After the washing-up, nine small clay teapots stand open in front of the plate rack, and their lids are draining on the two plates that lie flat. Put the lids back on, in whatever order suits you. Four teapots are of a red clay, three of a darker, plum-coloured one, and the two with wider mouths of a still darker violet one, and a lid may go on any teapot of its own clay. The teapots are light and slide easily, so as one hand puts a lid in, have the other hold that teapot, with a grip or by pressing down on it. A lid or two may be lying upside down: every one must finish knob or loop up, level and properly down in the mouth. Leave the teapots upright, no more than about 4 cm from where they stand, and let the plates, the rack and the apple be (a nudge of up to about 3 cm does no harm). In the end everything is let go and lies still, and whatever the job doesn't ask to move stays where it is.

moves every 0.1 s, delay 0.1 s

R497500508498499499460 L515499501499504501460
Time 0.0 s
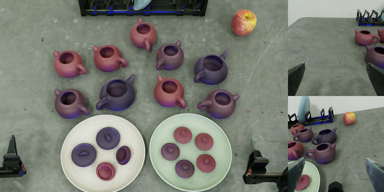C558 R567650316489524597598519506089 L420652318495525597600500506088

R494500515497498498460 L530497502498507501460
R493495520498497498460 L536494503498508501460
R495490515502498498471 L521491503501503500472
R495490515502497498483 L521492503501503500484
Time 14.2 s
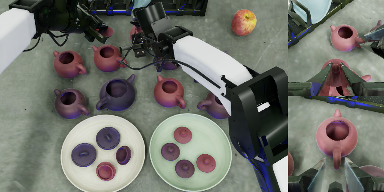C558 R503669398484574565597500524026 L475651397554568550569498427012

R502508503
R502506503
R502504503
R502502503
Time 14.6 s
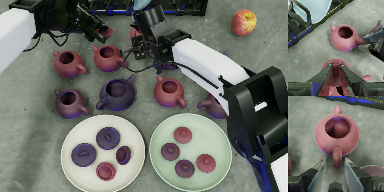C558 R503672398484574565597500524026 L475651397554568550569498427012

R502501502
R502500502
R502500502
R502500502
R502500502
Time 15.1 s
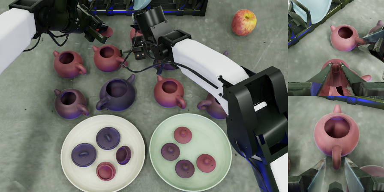C558 R503672398484574565597500524026 L475651397554568550569498427012

hold
hold
hold
hold
R499500500500500500475
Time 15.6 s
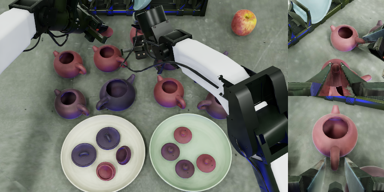C558 R504672399484574566597500524026 L475651397554568550569498427012

R500500500500500500475
R500500500500500500488
R500500500500500500489
R499500500500500500489
R501499501500499500490
R503498501500497500490
R504498502500495500490
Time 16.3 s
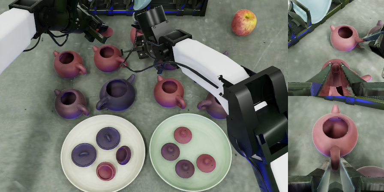C558 R504672399484574566597500524013 L475652397554568550569498427012

R505498502500494500490
R504498502500492500490 L500501500
R502497503500490500490 L501501501
R501496504501488500490 L503502502
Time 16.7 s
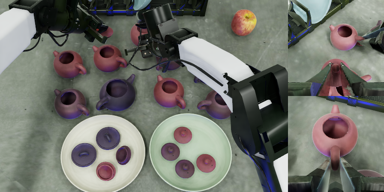C558 R505672400479574564595501531013 L475652397554568550569498427012

R500496504501487500490 L505503503
R498495506502485500490 L507503504
R497494506502484500490 L508503506
R495493506502484501490 L509504507
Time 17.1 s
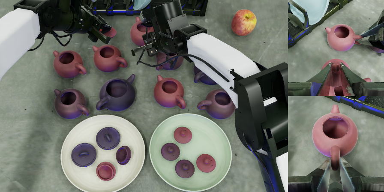C558 R506672402470574560589500545013 L478653398555568549568498426012

R495493505502484501490 L509506507
R495493505503484501490 L509507507
R495493504503483501490 L509506507
R494494503502484501490 L508505507
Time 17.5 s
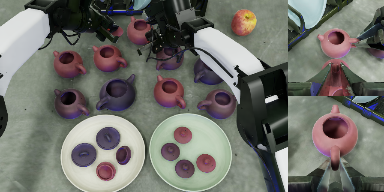C558 R506671404459573555580500560013 L482655400555567549567498426012

R494495502502484501490 L508506507
R494496500502485501490 L507506507
R495497498501486501490 L506506506
R495496498501491501490 L502504504
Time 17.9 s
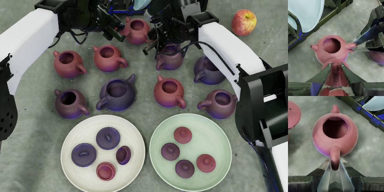C558 R505671405450573548569499573013 L486656402555567549567498426012

R495497496500492501490 L501503503
R495498495500491501490 L501502503
R496498493499491501490 L501502503
R497499492499493501490 L500502502
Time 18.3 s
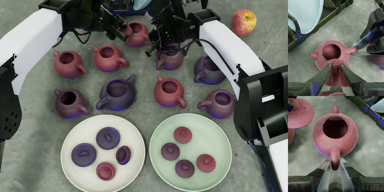C558 R504672404447573543562499578013 L488657403555567549567498426012

R497500491498494501490 L498502501
R496500492498496501490 L497502501
R497499493498497501490 L497502501
R497500494 L498502501
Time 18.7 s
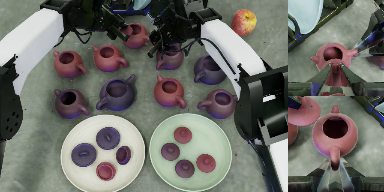C558 R504672403445573540559500581013 L488657403555568549568498427012

R497500494
R497499494
R497499494
R498500495
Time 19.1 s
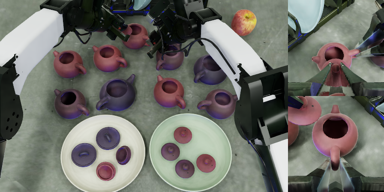C558 R504672402445573540558500581013 L487657403554568550568498427012

R498500497
R498500498
R498500499
hold
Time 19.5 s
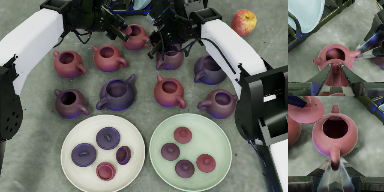C558 R504672402444573538557501582013 L487657403554568550569499427012

hold
hold
hold
L507504506
L512508510
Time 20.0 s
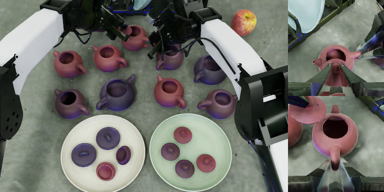C558 R504672401444574538557501582013 L488658404554568550569499427012

L514510509
L513507507
L509503505
L505505502
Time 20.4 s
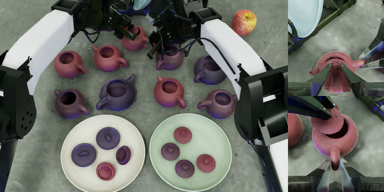C558 R504672401444574538557501582013 L492661408554568550569499427012

L503506501
L503506501
L503505501
L502507500504500496490
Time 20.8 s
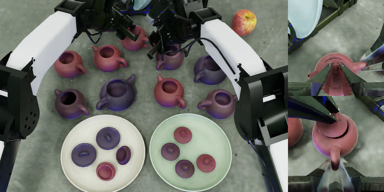C558 R503672401444574538557501582013 L493663409554567550569499427012

L501509498508500491490
L500507498508500491490
L500505499504500495490
L500504498
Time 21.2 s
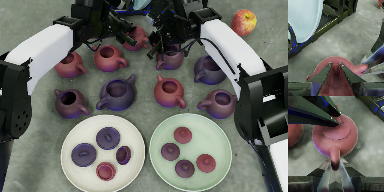C558 R503672401444573538557501582013 L493664409561556556568499427012

L500505496
L499505496
L499505497
L499505497497500502490
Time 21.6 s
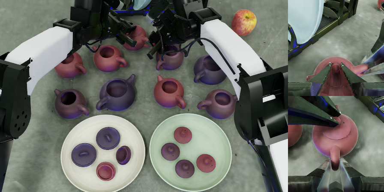C558 R503672401444573538557501582013 L493664409561554557568500427012

L499505496497500502490
L500504497
L500503498
L501503498
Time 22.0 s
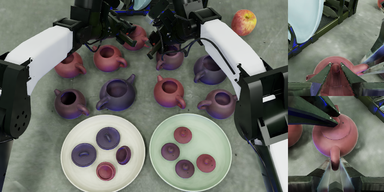C558 R503672401444573538557501582013 L493664409561555557569499427012

L501503498
L500503498
L500503498
L500502499
L500502499
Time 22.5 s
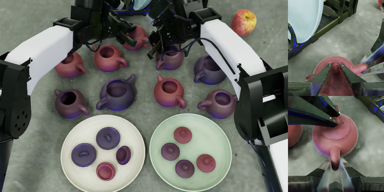C558 R503672401444573538557501582013 L493664409561556557569499427012

L500502499
L500502499
L500502499
L500502499
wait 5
R500500500500500500514 L500501500500500500514
R500500500500500500511 L500501500500500500509
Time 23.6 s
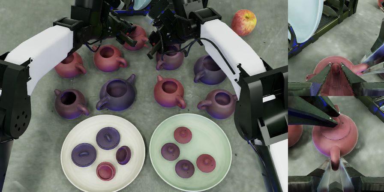C558 R503672401444573538557501582013 L493664409560556557569499427013

R501500500500500499508 L500500500500500500506
L499497503
R502501500 L499497503
R501502500 L499497502
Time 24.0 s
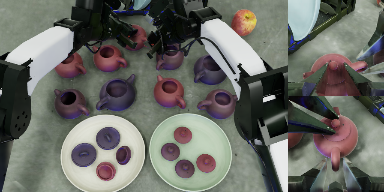C558 R503671401443573538557501582023 L494665408561557555568499427021

R503492498501500500500 L495486498502500499500
R505482497502500500500 L491475494503500499500
R504476496 L494471494503500499500
R504476497503500501500 L501466500506500497500
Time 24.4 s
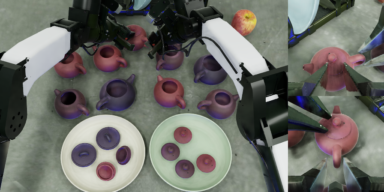C558 R504669400444573538557501582023 L491665405559560554569497427021

R506482484 L509468501507502497500
R508485472 L512473499506504498500
R507482470502499501500 L513476497505505499500
R505482471504498501500 L513475498505505498500
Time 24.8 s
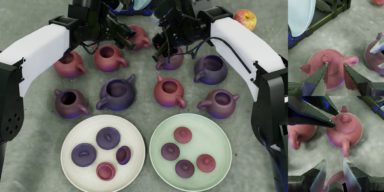C558 R507663392444574538557501582023 L493662403560560552567497426021

R505486468503498501500 L514474498506506498500
R505489467 L514475497506506498500
R506489467503498501500 L515476497506506498500
R506491466503498501500 L515476497505506497500
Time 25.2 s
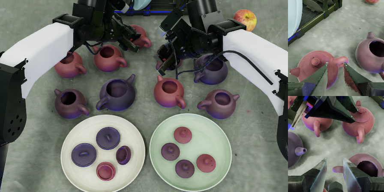C558 R509660379443573538556501583023 L496662400562562549563498423021

R506492467 L515476498505506497500
R505493467 L514478497505506497500
R506494466 L515481497505507498500
R506496467502499501500 L515482497505506498500
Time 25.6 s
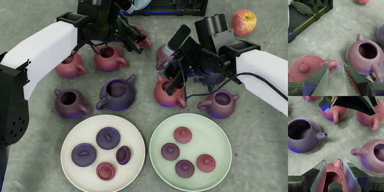C558 R512658364442572537554500584023 L500660397564563545559497419021

R506497467 L515483497505506498500
R506498466502499501500 L515486496504506498500
R506499467 L515486497504506498500
R507500468502499501500 L514487497504506497500
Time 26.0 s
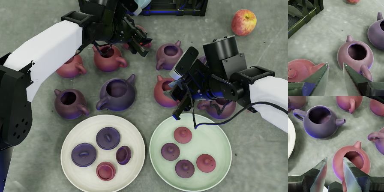C558 R515659350441572537553500585023 L504659394566563541554498416021

R507502467 L514488497504506497500
R506502467502499500500 L514488497504506498500
R506504467 L515490497503507498500
R507507468502499501500 L515490497503507498500
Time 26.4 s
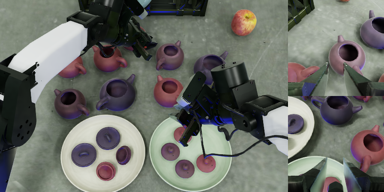C558 R518661336441572536551499586023 L508660391567565536549497413021

R506507471 L513491497503506497500
R503502483 L510489500504504497500
R502502487 L509488501505504497500
R502505488 L509489502504504497500
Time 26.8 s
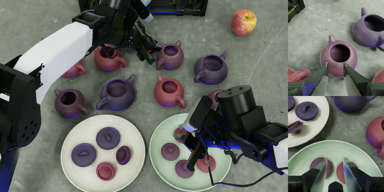C558 R520664326440572536550499587023 L510662389568566532545497411021

R502506487 L509489502504504497500
R502503491502500501500 L508489501504503497500
R501501493 L508487502504503496500
R501501494 L507487503505503496500
